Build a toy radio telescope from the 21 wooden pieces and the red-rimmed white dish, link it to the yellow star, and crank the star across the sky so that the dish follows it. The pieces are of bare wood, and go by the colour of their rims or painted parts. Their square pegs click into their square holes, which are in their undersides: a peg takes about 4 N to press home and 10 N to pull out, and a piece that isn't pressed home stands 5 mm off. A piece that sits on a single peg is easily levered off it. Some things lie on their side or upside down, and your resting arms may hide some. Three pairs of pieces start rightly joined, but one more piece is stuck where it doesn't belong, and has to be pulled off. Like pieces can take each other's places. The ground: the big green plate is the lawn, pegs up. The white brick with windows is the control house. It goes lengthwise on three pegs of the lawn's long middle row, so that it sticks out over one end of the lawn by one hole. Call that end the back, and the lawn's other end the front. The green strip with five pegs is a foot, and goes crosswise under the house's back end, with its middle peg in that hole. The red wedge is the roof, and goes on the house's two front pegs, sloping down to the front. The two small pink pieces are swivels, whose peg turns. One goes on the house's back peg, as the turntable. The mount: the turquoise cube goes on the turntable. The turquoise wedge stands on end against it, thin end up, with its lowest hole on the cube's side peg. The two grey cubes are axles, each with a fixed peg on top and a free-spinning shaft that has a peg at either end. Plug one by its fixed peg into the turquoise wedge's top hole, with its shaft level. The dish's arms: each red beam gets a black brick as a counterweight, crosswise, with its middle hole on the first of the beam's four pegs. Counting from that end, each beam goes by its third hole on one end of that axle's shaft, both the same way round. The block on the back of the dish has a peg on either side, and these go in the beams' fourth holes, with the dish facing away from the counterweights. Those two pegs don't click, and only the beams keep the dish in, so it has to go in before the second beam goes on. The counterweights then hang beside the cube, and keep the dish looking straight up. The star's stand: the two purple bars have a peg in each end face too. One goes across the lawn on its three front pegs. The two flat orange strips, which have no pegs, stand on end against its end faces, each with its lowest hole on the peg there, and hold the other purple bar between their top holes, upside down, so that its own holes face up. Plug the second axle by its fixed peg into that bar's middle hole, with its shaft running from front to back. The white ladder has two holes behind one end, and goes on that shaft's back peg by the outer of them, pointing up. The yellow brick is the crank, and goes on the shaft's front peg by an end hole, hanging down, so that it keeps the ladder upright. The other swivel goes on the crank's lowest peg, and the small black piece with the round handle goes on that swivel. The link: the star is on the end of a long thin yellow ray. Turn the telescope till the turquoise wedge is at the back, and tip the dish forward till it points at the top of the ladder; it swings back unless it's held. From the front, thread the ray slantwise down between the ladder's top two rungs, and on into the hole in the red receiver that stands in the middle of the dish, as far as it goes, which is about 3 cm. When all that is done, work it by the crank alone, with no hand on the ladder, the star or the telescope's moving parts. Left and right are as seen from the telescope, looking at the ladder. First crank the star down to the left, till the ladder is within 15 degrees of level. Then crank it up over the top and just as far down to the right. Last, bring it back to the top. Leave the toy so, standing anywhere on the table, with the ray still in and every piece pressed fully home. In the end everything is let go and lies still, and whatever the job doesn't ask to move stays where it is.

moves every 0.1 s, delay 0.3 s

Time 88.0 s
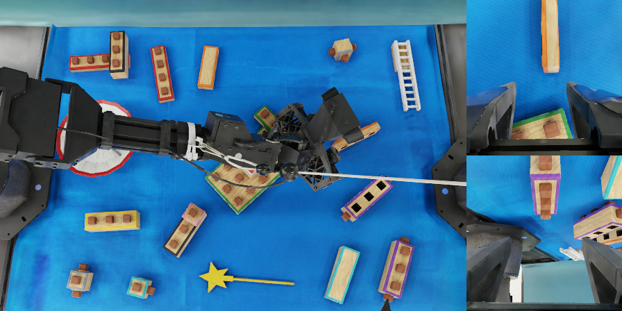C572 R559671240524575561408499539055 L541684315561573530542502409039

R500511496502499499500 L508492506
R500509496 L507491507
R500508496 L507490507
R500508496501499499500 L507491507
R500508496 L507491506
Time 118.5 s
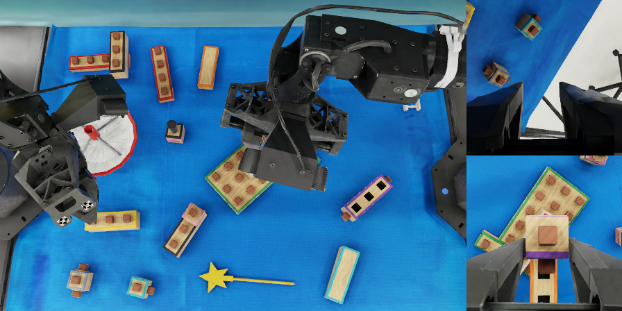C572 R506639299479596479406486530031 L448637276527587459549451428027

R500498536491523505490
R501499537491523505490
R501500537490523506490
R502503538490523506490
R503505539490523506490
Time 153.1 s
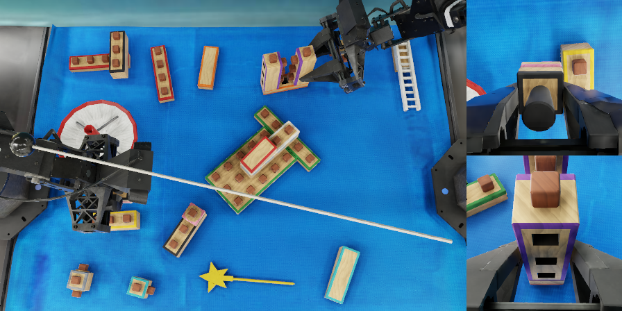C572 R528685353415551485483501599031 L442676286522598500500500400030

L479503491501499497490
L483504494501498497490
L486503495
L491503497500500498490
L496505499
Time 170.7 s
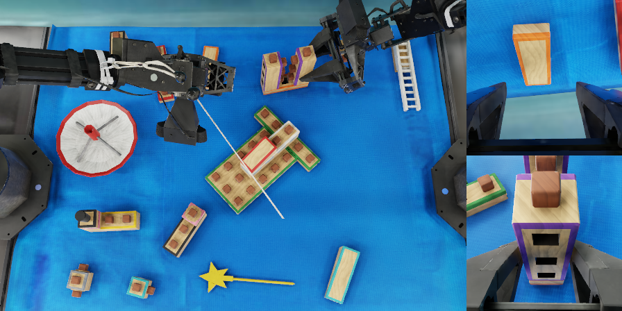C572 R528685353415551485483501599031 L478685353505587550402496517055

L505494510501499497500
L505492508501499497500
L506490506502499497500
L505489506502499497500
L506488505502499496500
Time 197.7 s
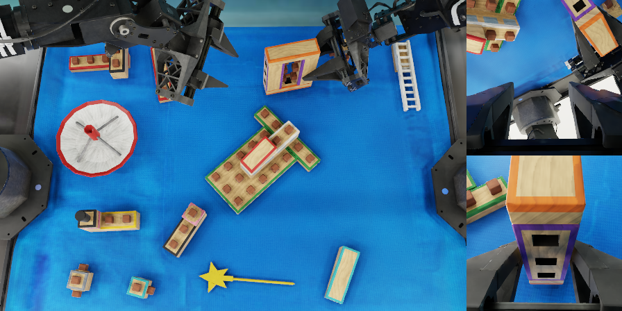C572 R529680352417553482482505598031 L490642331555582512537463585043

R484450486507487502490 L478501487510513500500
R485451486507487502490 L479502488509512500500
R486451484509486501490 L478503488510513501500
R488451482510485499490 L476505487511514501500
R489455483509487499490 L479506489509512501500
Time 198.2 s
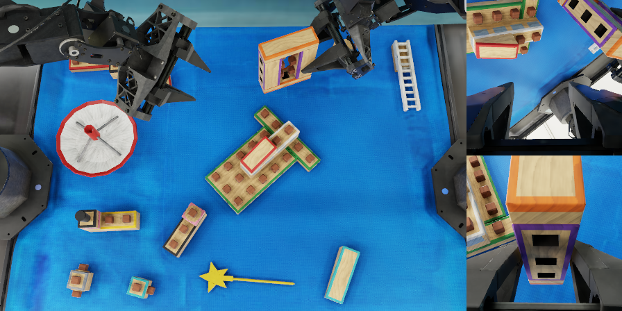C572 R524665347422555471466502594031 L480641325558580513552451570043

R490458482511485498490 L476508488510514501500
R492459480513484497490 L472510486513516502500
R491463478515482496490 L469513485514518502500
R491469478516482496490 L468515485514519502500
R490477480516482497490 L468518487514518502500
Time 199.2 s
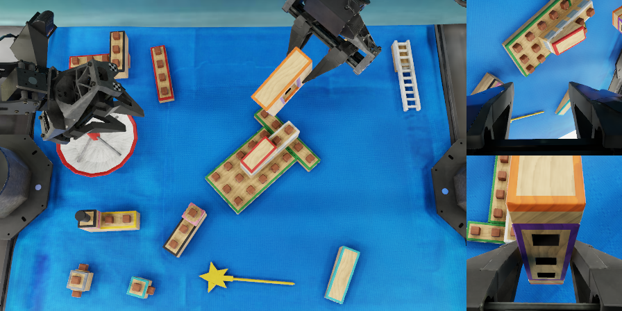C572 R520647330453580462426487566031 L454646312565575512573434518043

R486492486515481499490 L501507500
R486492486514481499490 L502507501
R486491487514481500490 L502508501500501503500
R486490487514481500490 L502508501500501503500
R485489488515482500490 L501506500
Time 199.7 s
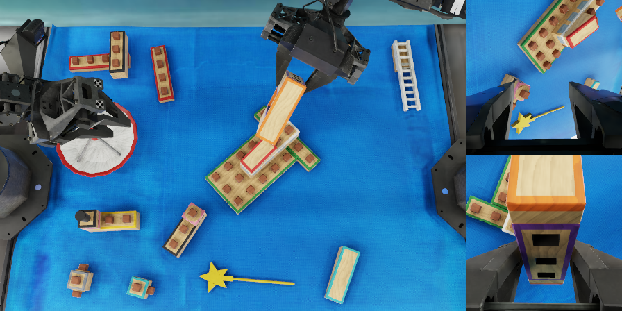C572 R516648324469590469410482539031 L451647311566574513573433510043

R484488487515481500490 L501504501
R484487486515481500490 L501502501
R484486486516481500490
R483484486516482501490
R483484486516482501490
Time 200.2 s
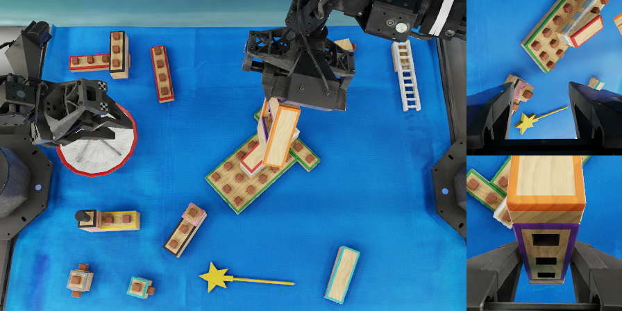C572 R512648320481597482402483509031 L452649311565575512575434509043

R482483486516482502490
R481483485516482502490
R480485485516483502490
R479487484517483502490
R476494484518484504490
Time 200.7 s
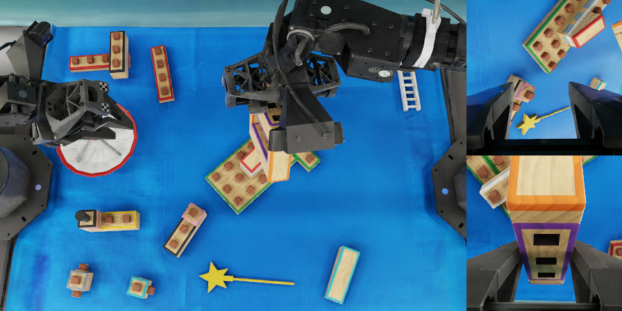C572 R506645314487599502403488480031 L452649311564576512575435509043

R474501483518485505490
R473510482518485506490
R474517481518485506490
R482512486512489505490
R485515486509490505490
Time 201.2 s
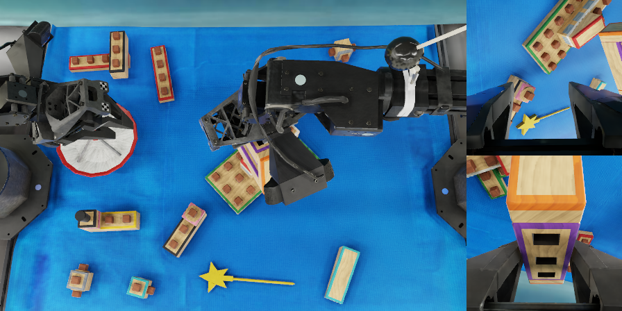C572 R498647308484596524410496457031 L452649312564576512575435509043

R486519487509490505490
R486520487508490505490
R488517485506490505490
R491514487505492504490
R492511489504493504490
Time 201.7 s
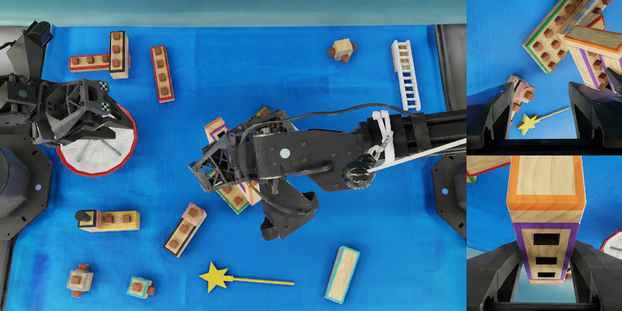C572 R491660302474589537418500442031 L452649312564576512575435509043

R494508490503494503490
R494503492502495503490
R495502494501497502490
R496501496500498502490
R497502496
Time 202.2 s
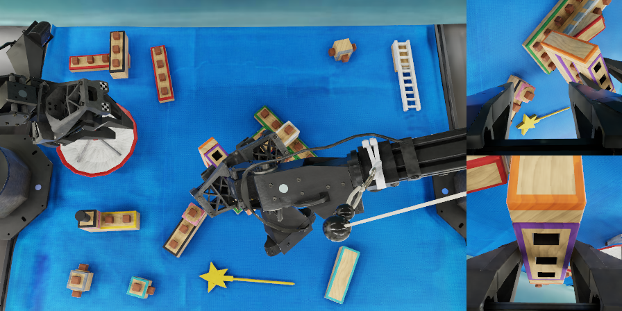C572 R490666299470587539423501437031 L452649312564576512575435509043

R496501497500498502490
R496501497501498502490
R496500497
R497497496
R497494496
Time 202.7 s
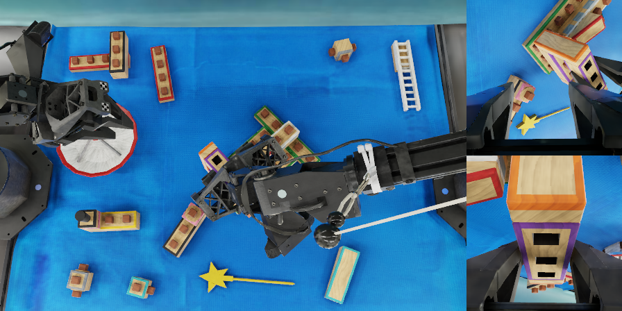C572 R489671299469587539423501436031 L452649312564576512575435509043

R496494496
R497494497
R497494497
R497494497
R498495498
R498495498
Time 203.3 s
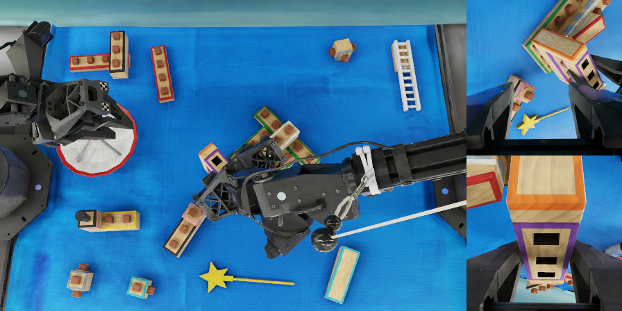C572 R489671299469587539423501436031 L452649312564576512575435509043

R498495499
R498495500
R498495500
R498496500
R498496500
R499496500
R500497500
hold
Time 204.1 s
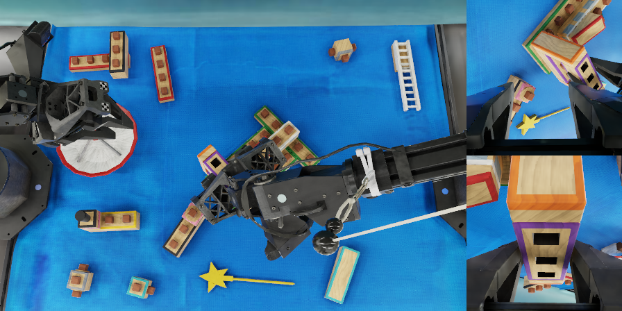C572 R489670298468586539424501435031 L452649312564576512575435509043

hold
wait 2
R497495502
R495489504499500500490
R495494504
R498502504
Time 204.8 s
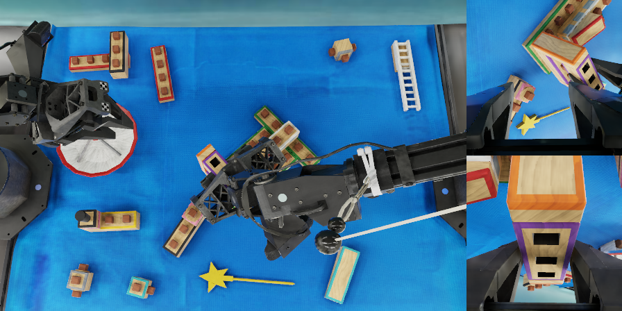C572 R488669298467586539424500435031 L452649312564576512575435509043

R500504505
R501507504
R501510504
R501511504
R502512505
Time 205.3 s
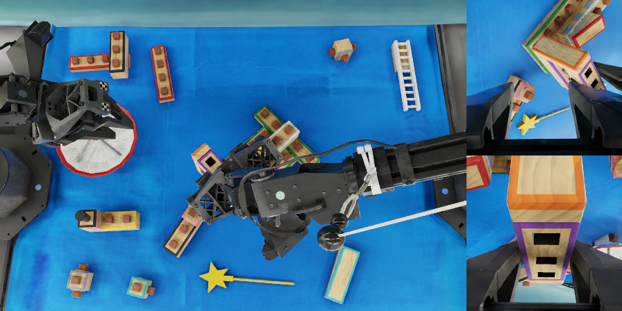C572 R487667298466586538425499434031 L452649312564576512575435509043

R504512505
R504512505
R504512505
R504512505
R503511504
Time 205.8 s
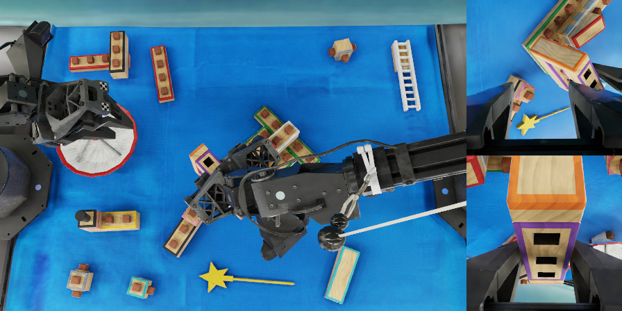C572 R486667298465586537425498434031 L452649312564576512575435509043

R502507503
R502504501
hold
hold
hold
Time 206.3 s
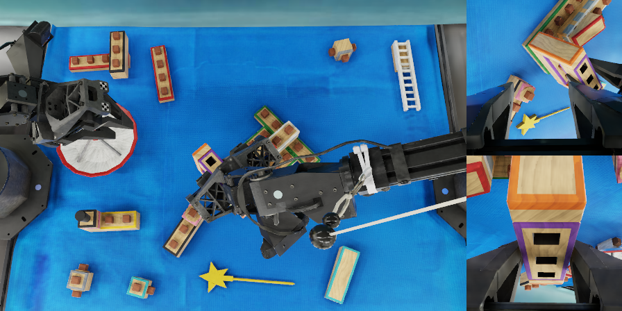C572 R487670299467586538424500435031 L452649312564576512575435509043

hold
R500501500
R500501500
R500502500
R501502500
R500501500
R500501500
hold
R500501500
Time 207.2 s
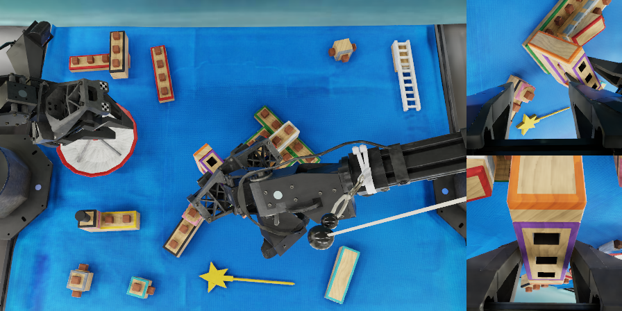C572 R487670299467587538424500435031 L452649312564576512575435509043

R500502500
R500502500
R500502500
R500502500
R500502500
R500504500
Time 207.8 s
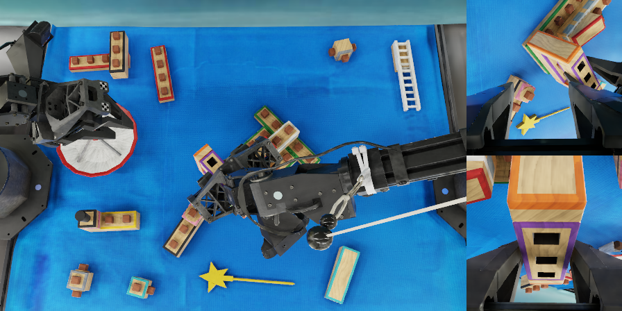C572 R487671299467586538424500435031 L452649312564576512575435509043

R500502500
hold
hold
hold
R500502500
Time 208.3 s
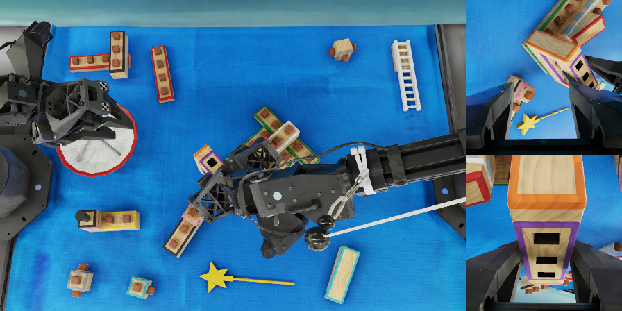C572 R487672299467586538424500435031 L452649312564576512575435509043

R500503500
R502507498499500499490
R503508495498500498490
R504509494498500498490
R506512492497501497490
R507515490496501496490
R508516489496501496490
R509518487495501496490
R510521484494501495490
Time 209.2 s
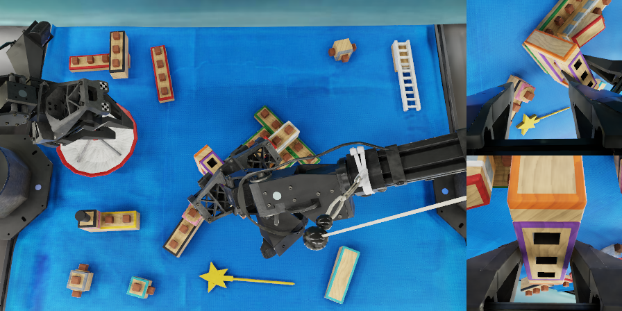C572 R487673299467587537424499435031 L452649312564576512575435509043

R511522483494501494490
R512524480494501494490
R514525477494502493490
R514526476494501493490
R515527475494501492490
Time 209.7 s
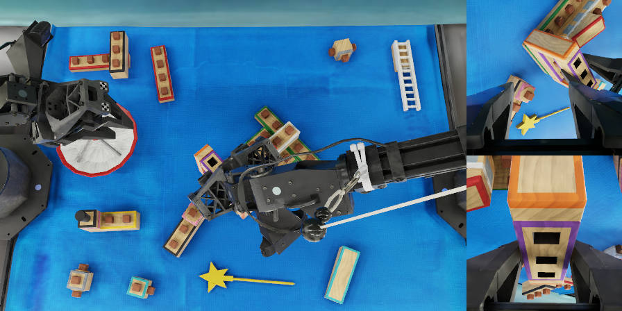C572 R487673299467588535423497436031 L452649312564576512575435509043

R515528474494501492490
R516529474493501492490
R500500500500500500490
hold
R501502498
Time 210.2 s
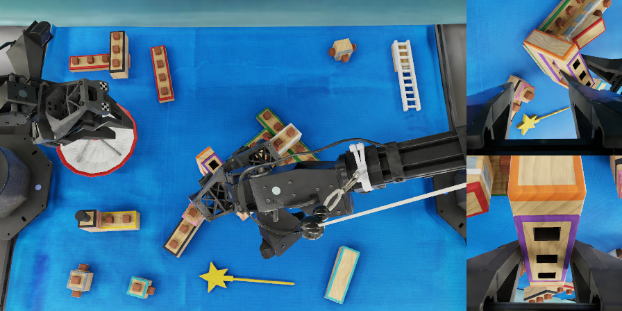C572 R488674298468589534422496437031 L452649312564576512575435509043

R502503498
R502503498499500499514
R502503498499500499514
R502504498500500499512
R500502498
R500501498
R500499498
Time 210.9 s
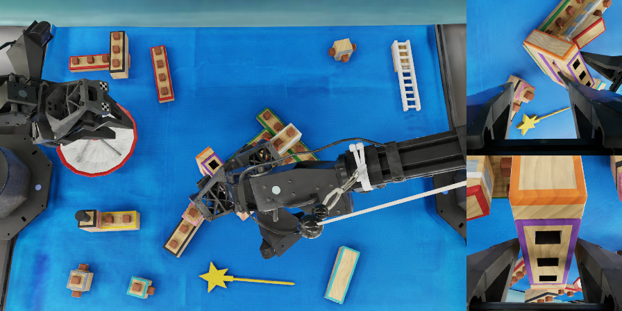C572 R488675298469589534422496437044 L452649312564576512575435509043

R500499498
R500497497 L505505511501499507500
R501495497 L511509524502497514500
R502491496 L513514533501497518500
R503488496 L513516536500497519500
R502486497 L509511527500498514500
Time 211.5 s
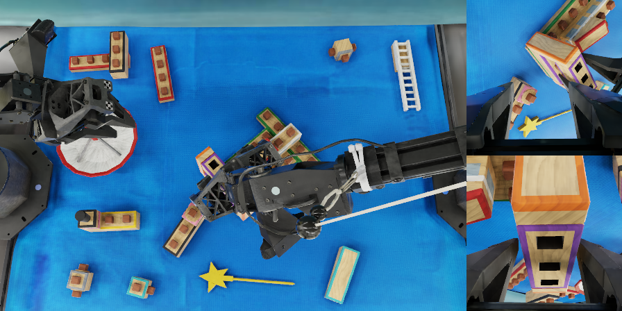C572 R489675298470589534422497437044 L453651315558580513580440510043

R502482495 L507512526499498513512
R503480494 L507515528498499515512
R502480494 L506513527498499513507
R503478493 L504515529497499513500
R504475493 L503518530496499513500
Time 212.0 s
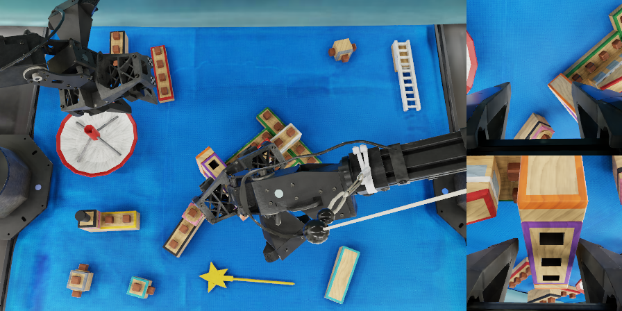C572 R490672297471589534422498438044 L458658328536592514592463513053

R503475493 L501518529496498512500
R500480495 L499519529495498512500
R498485497 L498520529495499512500
R496488498499499503500 L497519528495499511500
R496488498499499503500 L497517523495499509500
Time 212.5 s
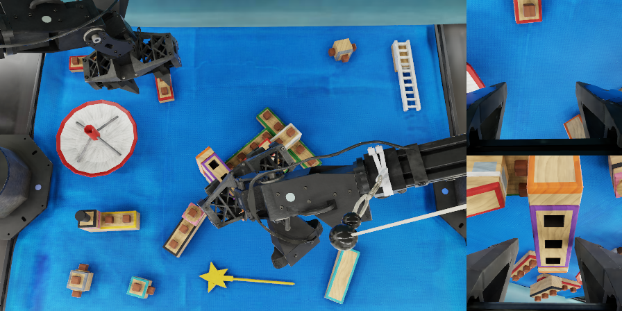C572 R493667294472590534422499438044 L459667341515598509597483516054

R496488499500499503500 L496514517496499506500
R496489499 L497511512497499504500
R497491499 L498508510498499503500
R498494499 L499504507
R499497499 L499503504
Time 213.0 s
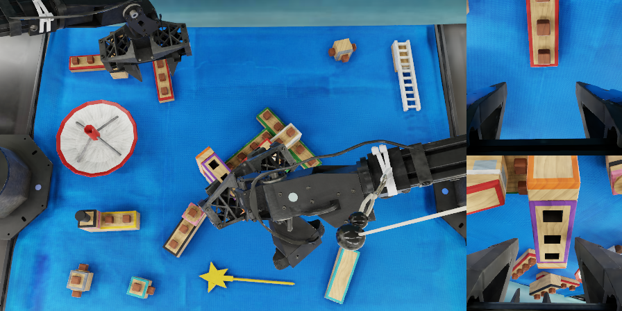C572 R492665294470589534422497438044 L458678351500600501598500518054

L499502502500500500500
L499503501
L499503501
L499504501
L498503500
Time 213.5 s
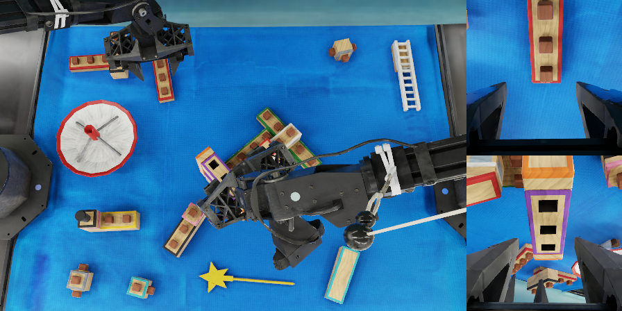C572 R492664294469589534422497437044 L458681352498600499598502517054

L497501499
L497499498
L496498498
L496497498
L495498497
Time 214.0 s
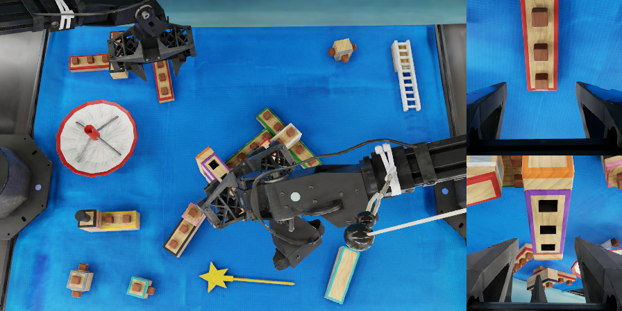C572 R492664294469589534422497437044 L459683353499600500598501517054

L495498497
L496497498
L498496499
L500495500
L500497500
L500498500
hold
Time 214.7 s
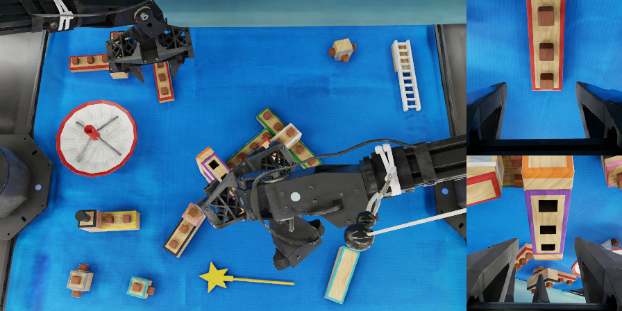C572 R492664294469589534422497437044 L458683352499600500598502518054

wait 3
L501505499
L502510498
L503515497
L504519496
L503522495499500500500
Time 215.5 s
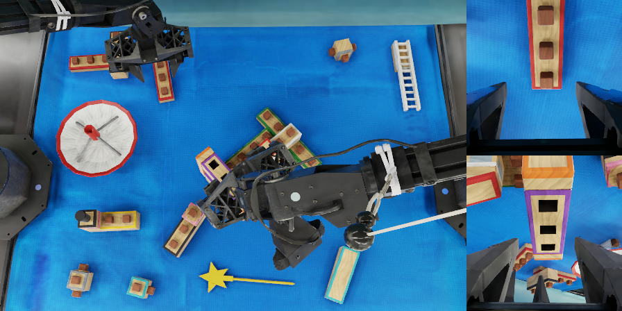C572 R492664294469589534422497437044 L458683353500600501598500518054

L503522495
L502516495
L501515496
L501515496
L501514496
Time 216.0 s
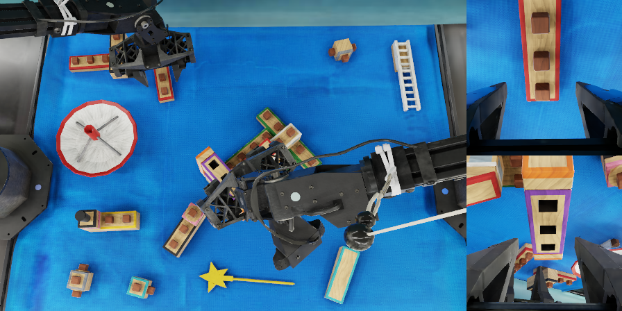C572 R492664294469589534422497437044 L459688352501600501598499517054

L500514496
L501514496
L501513496
L500512496
L500511496
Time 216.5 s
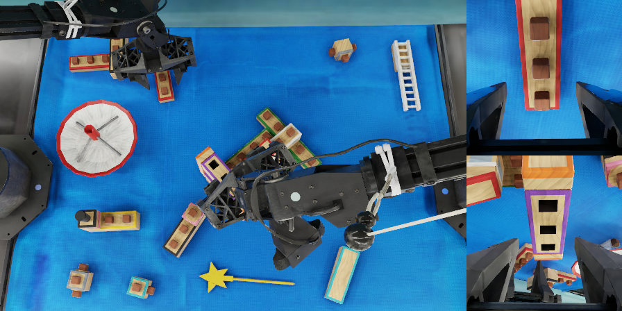C572 R492664294469589534422497437044 L459691352501600501598499517054

L501510496
L500509496
L500508496
L500507496499500501460
L500507496499500501460
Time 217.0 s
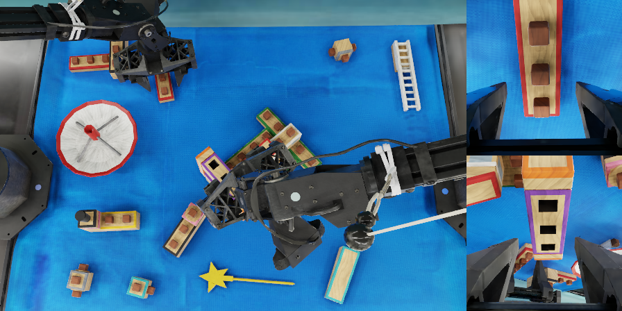C572 R492664294469589534422497437044 L459693352501600501598499517054

L500505497499500501460
L500504497499500501470
L500504497499500501470
L500504497499500501470
L500504497
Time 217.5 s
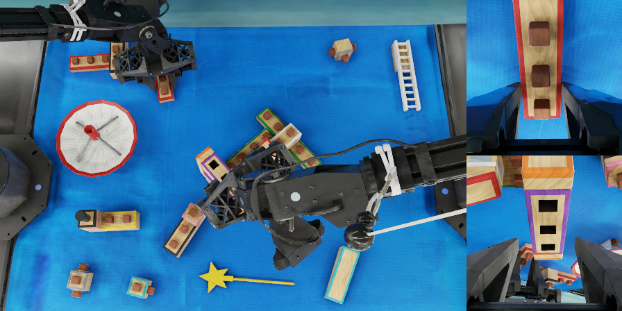C572 R492664294469589534422497437044 L459694352501600501598499517031

L500504497
L500504497
L500504497
L500504497
L500504497
L500504497
L500504497
L500504497
L500500497
L500496497
L501491498
L501485499
L512474500501502499490
L523464502502503497490
L536468500502506497490
L543476498502507497490
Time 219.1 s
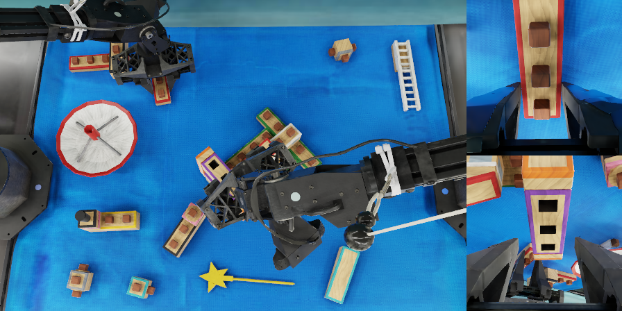C572 R492664294469589534422497437044 L459691350497600498599503516031

L543484496502507497490
L542489494502507498490
L542491493501507498490
L539493494501507498490
L527494496501505498490
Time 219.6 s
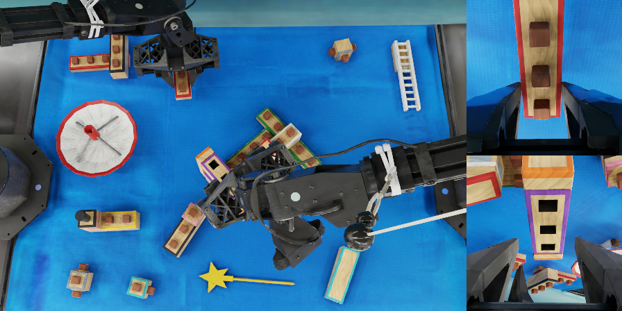C572 R492664294469589534422497437044 L473684348499600500600501507031

L522498497501504498490
L520501498501503498490
L520503498501504498490
L519501497502504497490
L515498499502503497490
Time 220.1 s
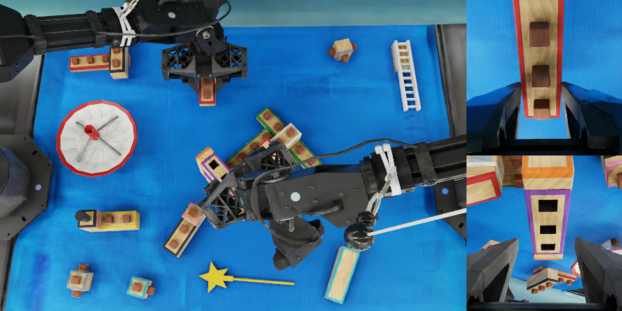C572 R492664294469589534422497437044 L484686345499600499600501500031

L510499501
L507500503
L506501504
L505502504
L504504503
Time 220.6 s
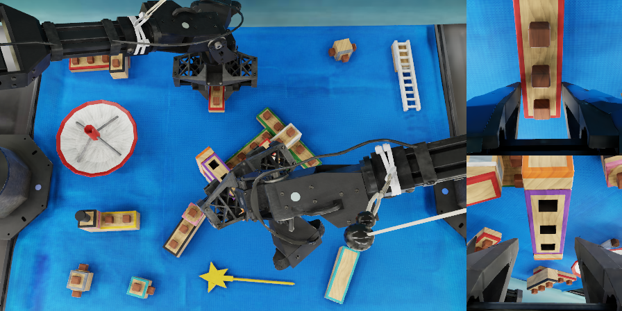C572 R492664294469589534422497437044 L487688343500600500600500497031

L503503503
L502501502
L501499502
L501497502
L501497502
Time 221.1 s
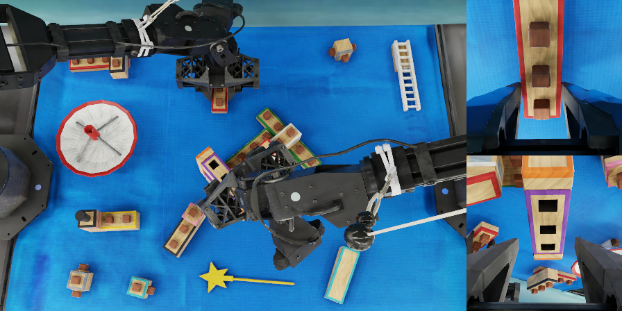C572 R492664294469589534422497437044 L488690344501600500600499497031

L501497501
L501497501
L500498501
L501498501
L501498501
L501498501
L501498501
L501498501
L501498501
L501498501
L501498501
L501498501
L501498501
L501498501
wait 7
L500503499
L501506499499499500490
L500506500
L500508499
L500511499
L499512499
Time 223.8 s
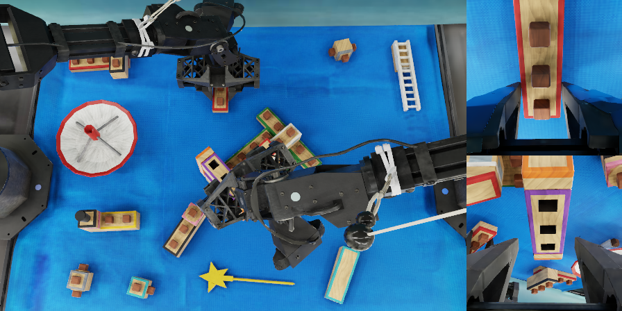C572 R492664294469589534422497437044 L489690344502600501600498497031

L499513498
L498514498498499502490
L497514498498499502490
L497511498
L497511498
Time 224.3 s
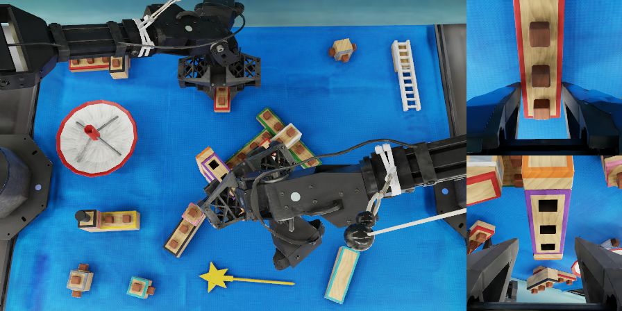C572 R492664294469589534422497437044 L490691344503600501600497497031

L497511498
L497511498
L497509498
L498505499
L499502499
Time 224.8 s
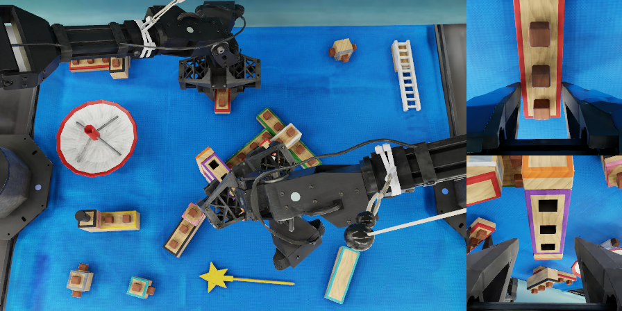C572 R492664294469589534422497437044 L489693344502600500600498497031

L498502499
L498502499
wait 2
L499501500500500500514
L499501499499500500514
L499501500500500500512
hold
